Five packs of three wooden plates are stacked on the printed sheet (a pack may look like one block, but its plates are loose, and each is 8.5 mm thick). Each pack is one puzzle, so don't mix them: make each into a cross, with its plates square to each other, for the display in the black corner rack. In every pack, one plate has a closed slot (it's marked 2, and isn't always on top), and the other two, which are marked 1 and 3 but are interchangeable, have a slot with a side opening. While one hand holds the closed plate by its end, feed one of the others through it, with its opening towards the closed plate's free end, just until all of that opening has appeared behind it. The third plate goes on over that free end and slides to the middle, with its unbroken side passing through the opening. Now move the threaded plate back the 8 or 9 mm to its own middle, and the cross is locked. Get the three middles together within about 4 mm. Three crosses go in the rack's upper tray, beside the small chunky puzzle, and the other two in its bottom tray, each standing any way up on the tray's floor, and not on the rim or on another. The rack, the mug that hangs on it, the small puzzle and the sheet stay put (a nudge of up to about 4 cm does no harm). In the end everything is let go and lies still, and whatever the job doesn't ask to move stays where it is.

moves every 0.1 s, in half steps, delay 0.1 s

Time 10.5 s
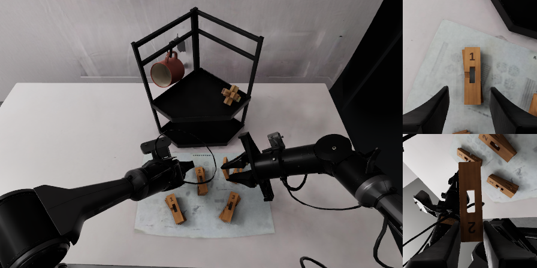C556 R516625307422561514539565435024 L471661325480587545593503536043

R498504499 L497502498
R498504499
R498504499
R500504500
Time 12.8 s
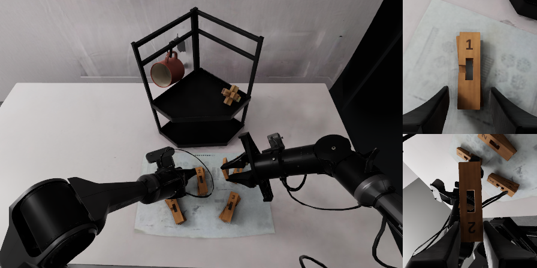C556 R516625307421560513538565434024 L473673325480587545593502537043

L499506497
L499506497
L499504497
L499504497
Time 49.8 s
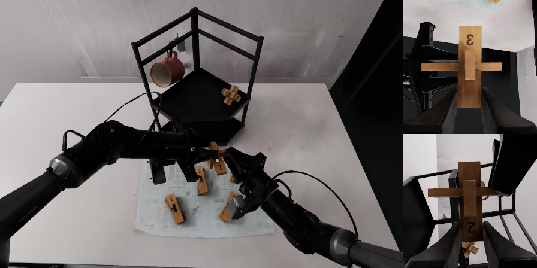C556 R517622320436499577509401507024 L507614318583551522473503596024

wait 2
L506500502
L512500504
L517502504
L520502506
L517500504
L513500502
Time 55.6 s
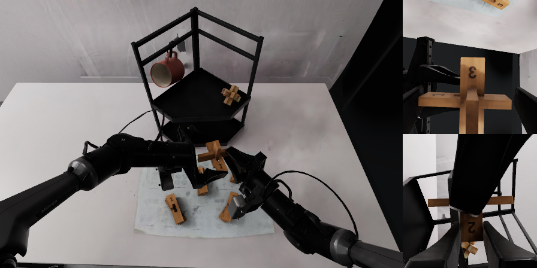C556 R517622320436499577510401506024 L510623318586547521473505596100

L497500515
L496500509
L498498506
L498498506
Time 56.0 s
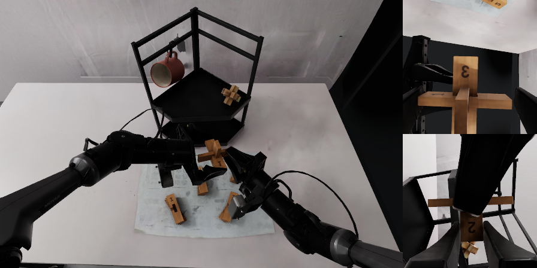C556 R517622320436499577510401507024 L510623320586547521473506596100

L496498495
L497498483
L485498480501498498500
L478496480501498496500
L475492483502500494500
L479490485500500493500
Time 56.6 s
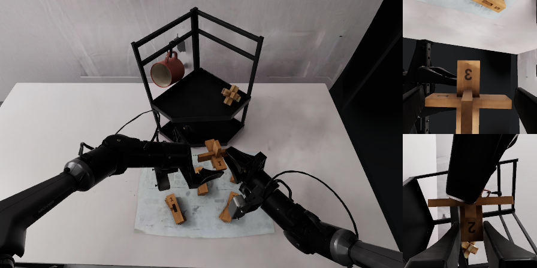C556 R517622320436499577510401507024 L507624318586546522472505596100

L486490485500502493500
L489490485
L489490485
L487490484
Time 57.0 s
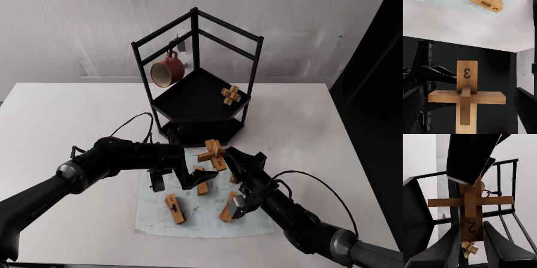C556 R517622320436499577510401507024 L504623317587545523472505596100

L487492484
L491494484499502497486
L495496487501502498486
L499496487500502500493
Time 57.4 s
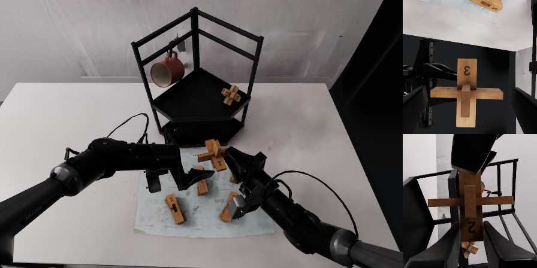C556 R517622320436499577510401507024 L502623317587544523472506596087

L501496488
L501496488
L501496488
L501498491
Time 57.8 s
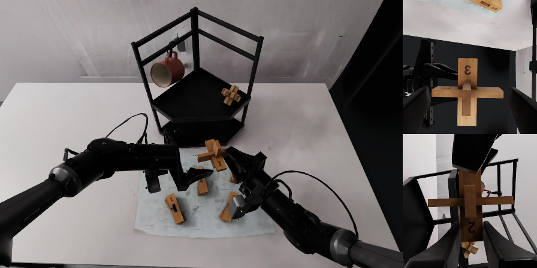C556 R517622320436499577510401507024 L502622317587544523472505596087

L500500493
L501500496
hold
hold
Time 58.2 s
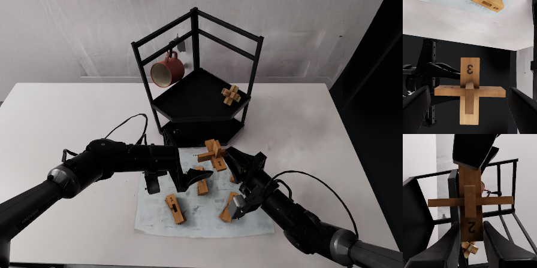C556 R517622320436499577510401507024 L502622316587544523472505596087

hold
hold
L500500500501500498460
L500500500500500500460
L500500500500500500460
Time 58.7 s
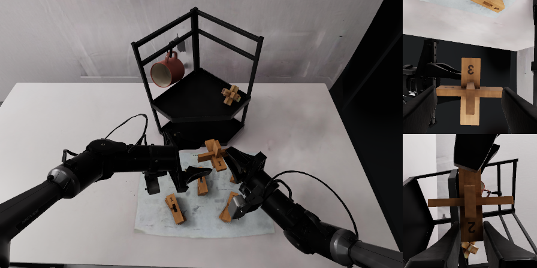C556 R517622320436499577510401507024 L502622316587544522473506596052

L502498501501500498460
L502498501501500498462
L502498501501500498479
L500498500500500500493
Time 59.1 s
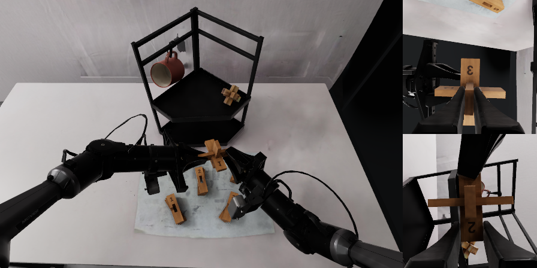C556 R517622320436499577510401506024 L502622316587544523472505596008

L500498500500500500493
L502498501500500500493
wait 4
R500500500500500500521
R500500500500500500521
R500500500500500500514
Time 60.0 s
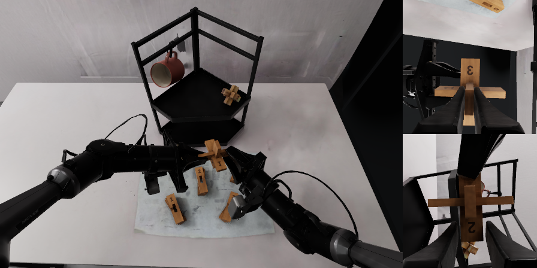C556 R517622320436499577510401506037 L502622316587544523472505596008

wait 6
R509502497
R517502493
R539506479489498505500 L480500498516502509493
R560512466479500510500 L459498496533502518493
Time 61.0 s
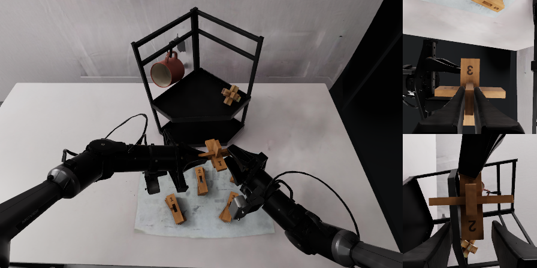C556 R519621319436498577511401506044 L502622316587544522473504596008

R547520474450504519500 L462514503556506534493
R525528486427508527500 L471532514572506547493
R510530500414518533500 L481544523580508556493
R507522507412526536500 L486548524581510562493
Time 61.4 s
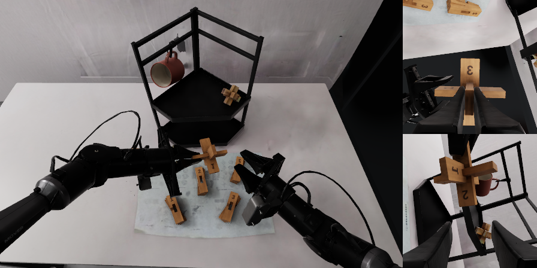C556 R525623316438514578525410536044 L498624316578551535481466592008

R505520506413532534500 L485548526579514565493
R507518505413538534500 L481546528577516568493
R506516502414544533496 L482542526573518570493
R508516498416550529500 L480544525571518574493
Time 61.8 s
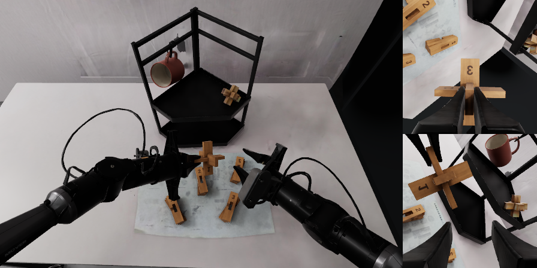C556 R526624318449540576549441564043 L497630319564557551510428568008

R508518496420556527500 L480544525566518577493
R512518496422564521500 L477548526563520581493
R517516497427570517500 L477546526559520583493
R518514495432572514500 L478542524557522586493
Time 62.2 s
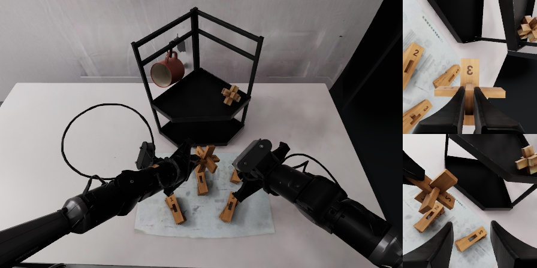C556 R527625317465565568578479560041 L496635322548559565549420536008

R516516494437576510500 L477540523556522590493
R516514494441578505500 L475538522554520591493
R516512491446582501500 L476536524551518591493
R517510490449586496500 L476534524548518592493
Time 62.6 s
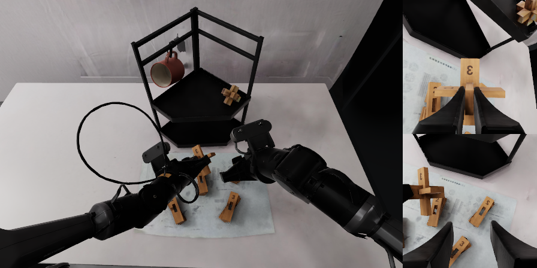C556 R527626317487584553597499525041 L495641325530557577584446506008

R515510489466560496500 L472532534549514595493
R515508493482532495500 L469526544551510594493
R511506495493510495500 L454534577550498569493
R508504498496504495500 L438544603548488543493
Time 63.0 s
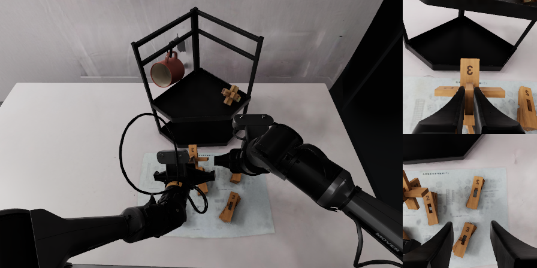C556 R528626316500590543600500500041 L491648330511546588599493491008

R506504499 L453530582533488518493
R506504499 L471508545520492506493
R506504499 L487492518510496502493
R504502501 L494490508508498503493
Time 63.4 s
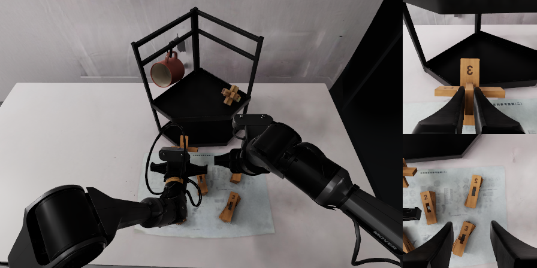C556 R529627315502591541600499499041 L485653340504537593600501495008

L494494505506500502493
L494494505506500502493
L495496504
L493500503
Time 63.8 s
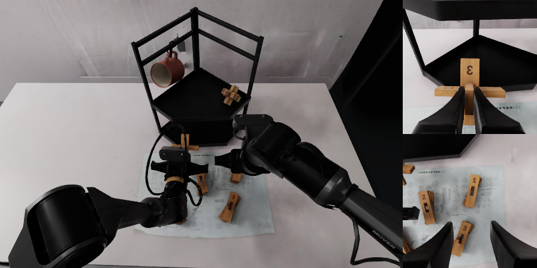C556 R529627316502591541600498499041 L486652340505534594600501495008

L493502500
L494504501
L496504499
hold
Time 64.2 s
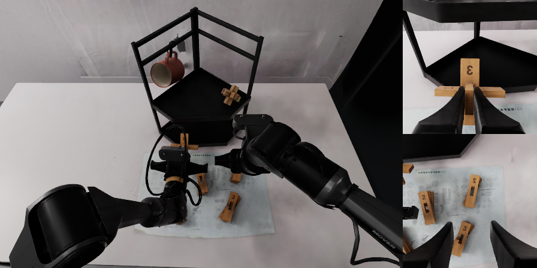C556 R529627316502591541600498499041 L485652341504534594600502495008

hold
hold
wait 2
L506500531500498500493
L511502558502496501493
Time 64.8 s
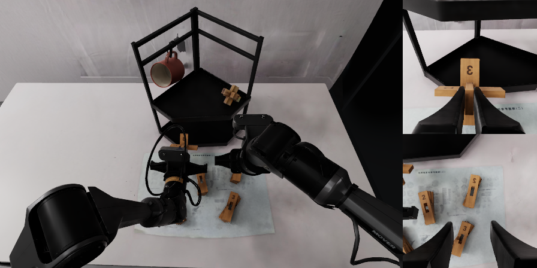C556 R529627316502591541600498499041 L485652341503534594600502496008

L513500558
L516500565503500499493
L517502570
L514502561501500498493
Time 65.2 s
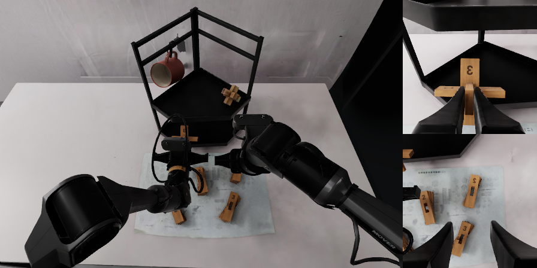C556 R529627316502591541600498499041 L485653351501532595600501499008

L510506556
L509508550
L509508547500500500493
L509504536
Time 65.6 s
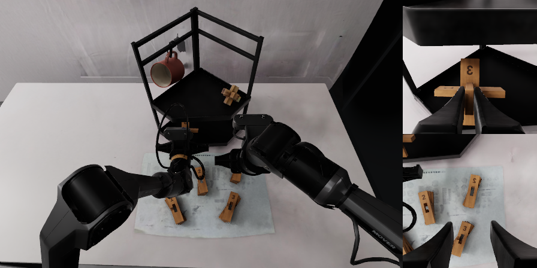C556 R529627316502591541600498499041 L486655361500532595600501500008

L511510522
L510514514
L510516510
L510514510
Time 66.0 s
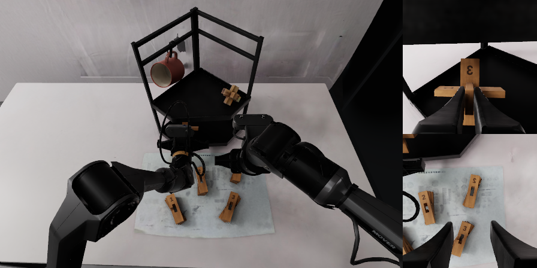C556 R529627316502591541600498499041 L486658364499532595600503500008

L509508511
L509506508
L507504507
L507502507
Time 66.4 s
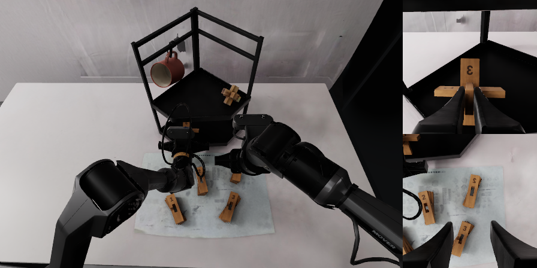C556 R529627316502591541600498499041 L486661364500533594600503499008

L505496506
L507496505
L507496505
L505496503
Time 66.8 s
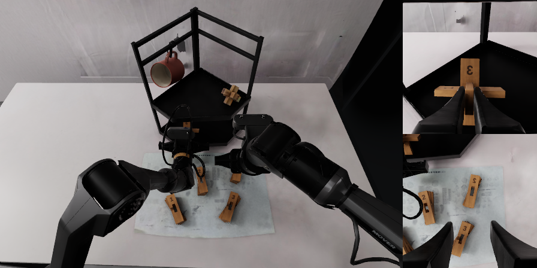C556 R529627316502591541600498499041 L486662364500532595600502499008

L505496503
L505496503
L505496503
L503496502
hold
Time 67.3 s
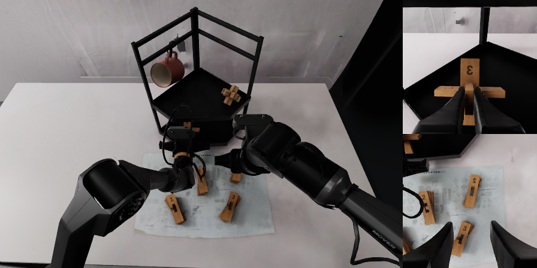C556 R529627316502591541600498499041 L487661365500531595600502500008

hold
hold
R502470528510502507500 L501500498500500500527
R504440554518504513500 L500500500500500500527
R510416573525506517500 L500500500500500500519
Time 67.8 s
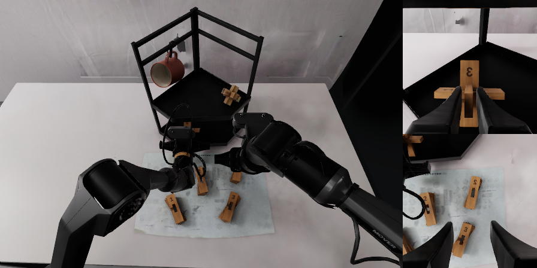C556 R529623318501590544600501497041 L487661365500532595600501499032

R516406579528506519500
R511438554520502514500 L499496487
R503470527510500507500 L499492477
R496494509 L498472440500500500507
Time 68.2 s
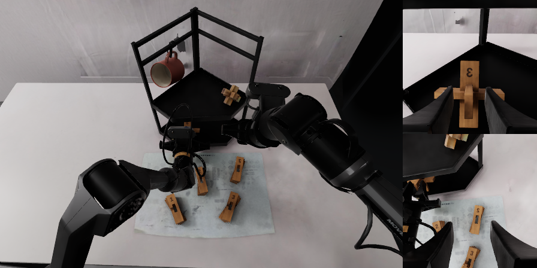C556 R532612328496583555600508495041 L487661364500532595600502499034

R495498504 L498452408502500501507
R496500502 L497428381499502494500
R496498502 L493414371496504488500
R496498502 L496436387481514465500
